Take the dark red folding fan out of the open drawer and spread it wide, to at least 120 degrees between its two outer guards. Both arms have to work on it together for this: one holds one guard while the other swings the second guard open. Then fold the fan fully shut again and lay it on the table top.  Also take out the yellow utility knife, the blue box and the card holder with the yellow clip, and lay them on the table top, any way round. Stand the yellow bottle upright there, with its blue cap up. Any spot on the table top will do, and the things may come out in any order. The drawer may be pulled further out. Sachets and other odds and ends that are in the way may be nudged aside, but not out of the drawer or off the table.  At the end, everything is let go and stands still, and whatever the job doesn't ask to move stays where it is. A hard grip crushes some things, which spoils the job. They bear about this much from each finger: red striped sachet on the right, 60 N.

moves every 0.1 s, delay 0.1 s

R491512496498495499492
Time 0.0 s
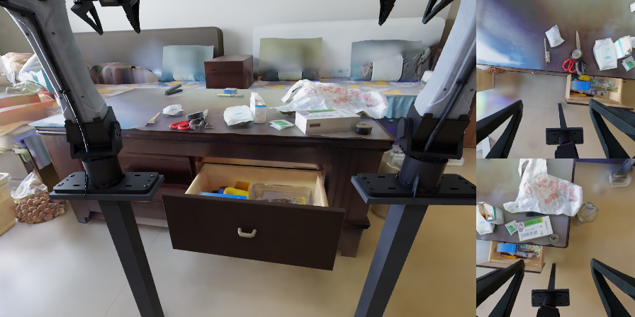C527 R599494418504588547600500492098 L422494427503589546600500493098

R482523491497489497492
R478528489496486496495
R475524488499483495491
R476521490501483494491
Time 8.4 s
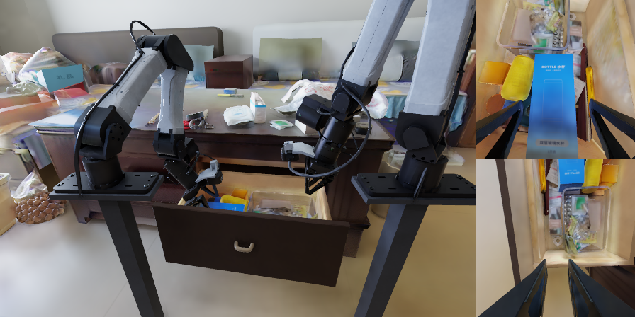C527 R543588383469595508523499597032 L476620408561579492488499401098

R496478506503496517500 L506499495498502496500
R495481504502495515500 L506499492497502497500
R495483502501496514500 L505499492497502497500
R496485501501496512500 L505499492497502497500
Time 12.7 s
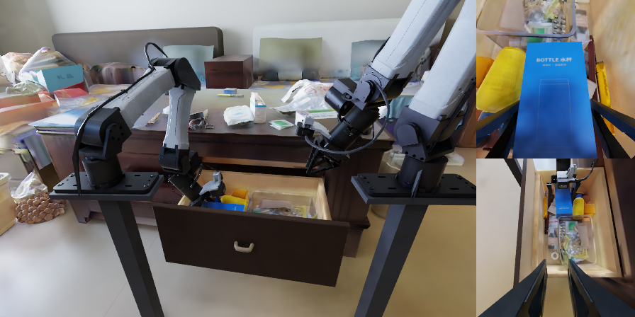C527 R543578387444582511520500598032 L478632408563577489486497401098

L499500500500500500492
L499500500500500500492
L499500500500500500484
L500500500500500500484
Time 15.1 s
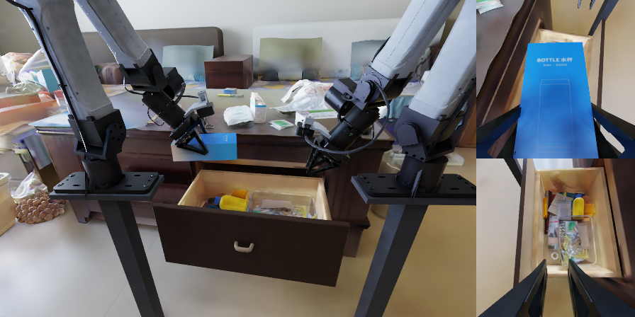C527 R543578387444582511520500598033 L474563407564576509511503401078

L463453507494470501490
L459455513495471500490
L459458520498473500490
L461461521501477499490
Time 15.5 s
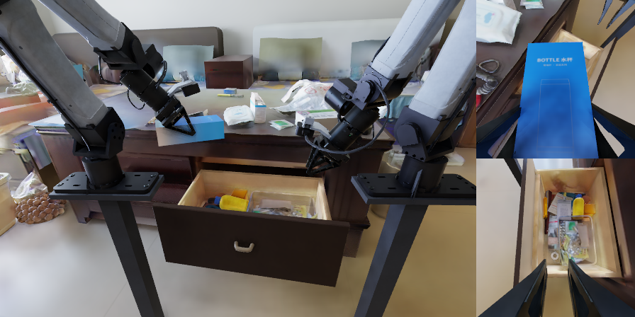C527 R543578387444582511520500598033 L461552410558578523541496409078

L469467517502482499490
L469470518503483500490
L468469520505483500490
L469469522506484500490
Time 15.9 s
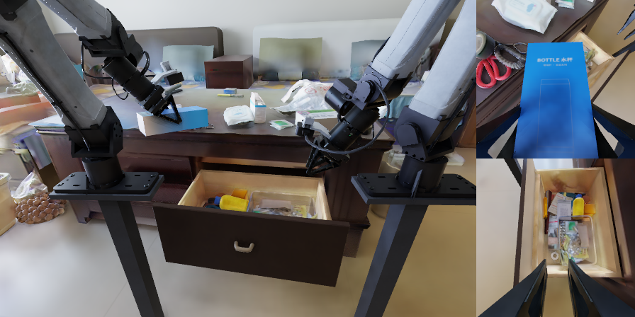C527 R543578387444582511520500598033 L450548414552580531559493420078

L466470525507483500490
L465472526507483500490
L467476524506484500490
L465477525505483501490
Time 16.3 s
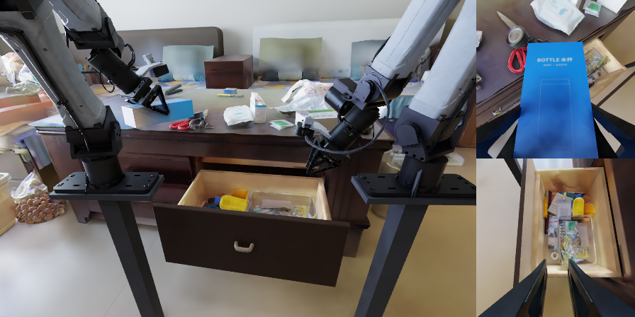C527 R543578387444582511520500598033 L439544420545579541573494432078

L463477527506483501490
L464477527506483502490
L462477529507482502490
L460476532508482503490
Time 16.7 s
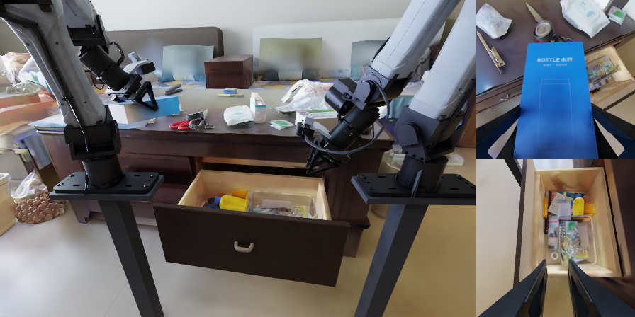C527 R543578387444582511520500598033 L429543424538581545584491446078

L461476533509483503490
L457474537510482505490
L455473538511481505490
L457473537511482505490
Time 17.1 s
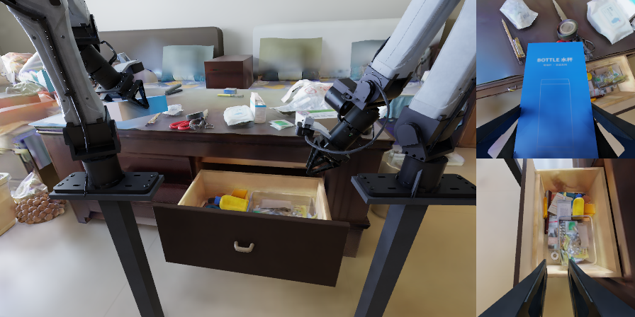C527 R543578387444582511520500598033 L419543430530582549592490462078

L454473538511480506490
L453472539511480506490
L455472538511481507490
L451471540512480507490
